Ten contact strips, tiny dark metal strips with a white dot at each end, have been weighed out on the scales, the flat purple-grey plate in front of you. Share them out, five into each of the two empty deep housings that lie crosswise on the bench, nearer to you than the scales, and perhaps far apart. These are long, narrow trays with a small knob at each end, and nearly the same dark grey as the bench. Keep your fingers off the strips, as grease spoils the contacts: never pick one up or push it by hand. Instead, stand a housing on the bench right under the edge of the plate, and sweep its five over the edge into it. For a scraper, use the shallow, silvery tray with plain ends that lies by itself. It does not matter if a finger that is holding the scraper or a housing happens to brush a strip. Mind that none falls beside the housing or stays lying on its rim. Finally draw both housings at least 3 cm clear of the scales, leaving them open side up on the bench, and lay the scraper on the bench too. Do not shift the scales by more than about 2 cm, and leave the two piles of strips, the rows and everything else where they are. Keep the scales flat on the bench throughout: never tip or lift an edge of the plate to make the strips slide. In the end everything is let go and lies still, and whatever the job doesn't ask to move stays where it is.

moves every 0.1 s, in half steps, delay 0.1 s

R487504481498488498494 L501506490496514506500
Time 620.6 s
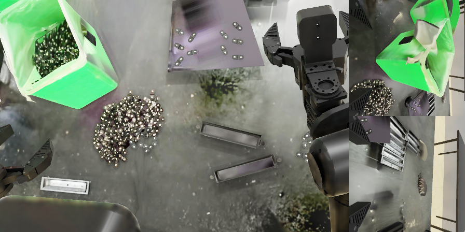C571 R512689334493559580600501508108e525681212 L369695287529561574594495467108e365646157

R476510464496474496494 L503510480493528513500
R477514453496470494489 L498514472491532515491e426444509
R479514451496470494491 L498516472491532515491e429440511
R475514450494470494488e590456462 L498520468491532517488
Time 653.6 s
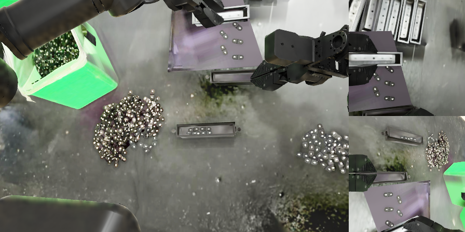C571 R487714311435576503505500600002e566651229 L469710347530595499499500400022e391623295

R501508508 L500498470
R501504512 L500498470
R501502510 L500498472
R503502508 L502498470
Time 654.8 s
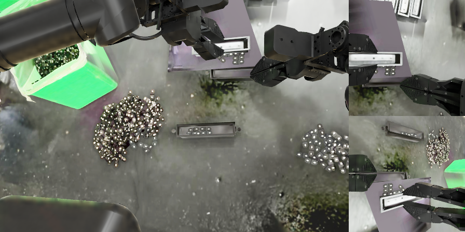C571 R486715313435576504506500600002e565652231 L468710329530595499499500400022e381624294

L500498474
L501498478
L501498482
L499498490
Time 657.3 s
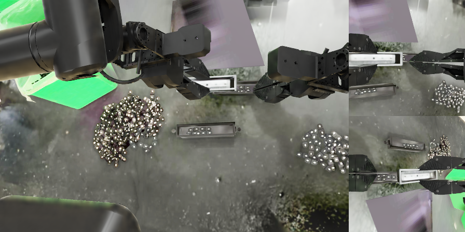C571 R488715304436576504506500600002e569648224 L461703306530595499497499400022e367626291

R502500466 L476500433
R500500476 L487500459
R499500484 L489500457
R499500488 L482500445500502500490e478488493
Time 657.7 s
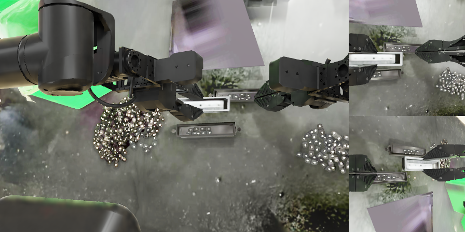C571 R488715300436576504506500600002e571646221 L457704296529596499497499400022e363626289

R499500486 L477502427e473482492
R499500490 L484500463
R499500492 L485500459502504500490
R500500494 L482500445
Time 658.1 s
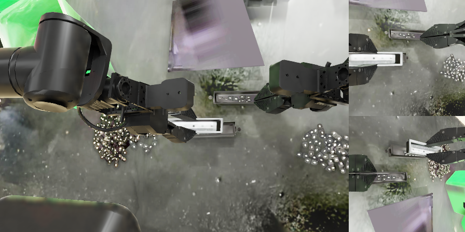C571 R488715299436576504506499600002e572645221 L453704285529596498495499400022e359625288

R500500494 L477502427e475488490
R500500496 L487502457e484480497
R500500496500500500514 L486512467
R500500496500500500513 L485524455
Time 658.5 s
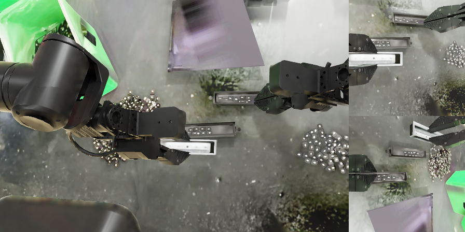C571 R488715299436576504506500600002e572645220 L450705274529596498494500400022e356624286

R500472496500498500511 L487542451
R498442498 L494550468
R508428497502498500517 L499552482e500522494
R518430493502498500516 L499550482e500518496
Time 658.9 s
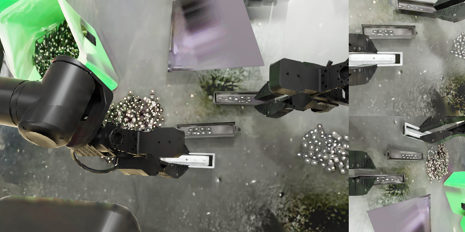C571 R489709297436577503506501600015e574641220 L448713268529596499494501400022e355629285

R527438484502500500533 L499536488
R531442480504500500525 L500522494
R519466485502498500517 L502508500498502498519
R505488492500496500506 L502504500498502498519
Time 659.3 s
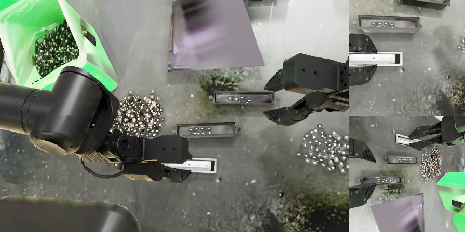C571 R494698295436577504507500600046e579628218 L448719266529596498494500400022e355631284

R494494496 L500502500500500500517
R494494500 L502500500500500500508
R494492500
R494492500
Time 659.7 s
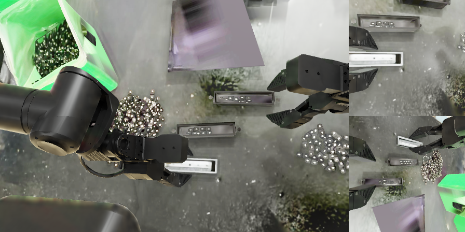C571 R495698294436577503506501600049e579626218 L448719266529596497493499400039e354631284

R494492500
R494492500
R494492500 L496472500
R494492500 L492446501
R496494500 L485432511
L481440511
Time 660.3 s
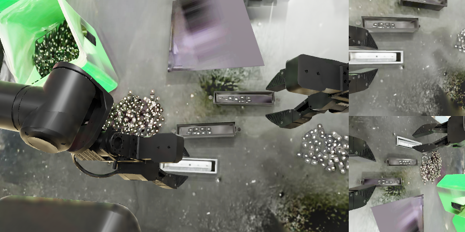C571 R494697294436576503506500600049e579626218 L446712266529596496493498400040e353627284

L481452509
L482464507
L482470505
L484476503
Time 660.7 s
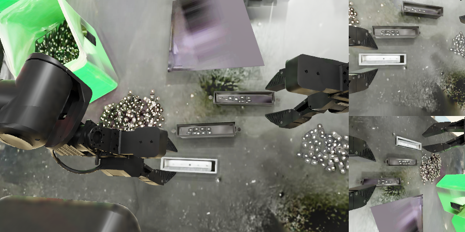C571 R494697294436576503505500600049e580626218 L442704267529596497493499400040e349621283

L488480503
L490484503e490474495
L492486503e492476497
L490490503
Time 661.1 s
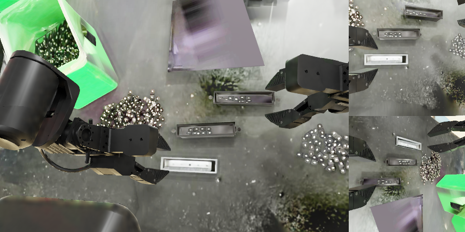C571 R494697294435576503505500600049e580626218 L440700268530595497493499400040e346618281

L492492501
L494490500
L494490502
L494492500
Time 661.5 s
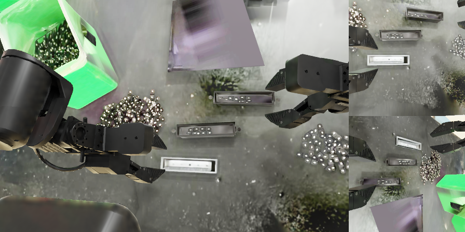C571 R494697294435576503505500600049e580626218 L438698268529596497493499400040e344616280

L498496500
hold
hold
hold
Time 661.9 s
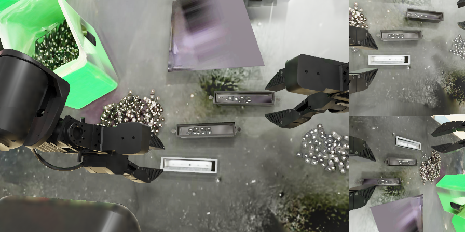C571 R494697294435576503505500600049e580626218 L438698268529596497493499400040e344615280

hold
hold
hold
hold
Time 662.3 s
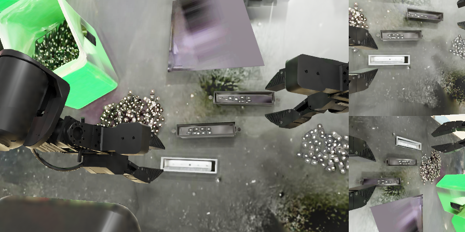C571 R494697294435576503505500600049e580626218 L438698268529596497493499400040e344615280

hold
hold
hold
hold
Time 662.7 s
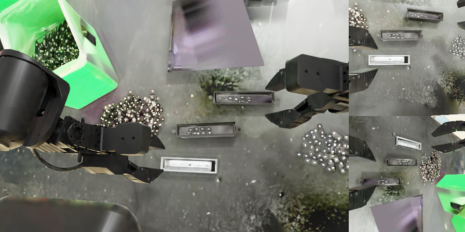C571 R494697294435576503505500600049e580626218 L438698268530596497493499400040e344615280

hold
hold
hold
hold
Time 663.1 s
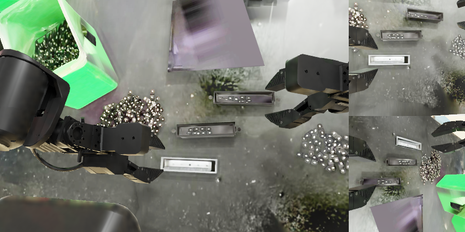C571 R494697294435576503505500600049e580626218 L438698268530596497493499400040e344615280

done
